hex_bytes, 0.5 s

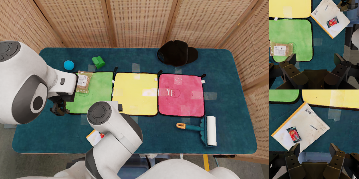R -89 717 63, 2 100 -5, 100 -2 5, 65. L -268 576 168, 0 100 -3, -3 -3 -100, 85. Camera 882, 0 94 35, 100 0 0

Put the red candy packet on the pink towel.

7E05C197D7F27FA4DB3C4800800800800800800005
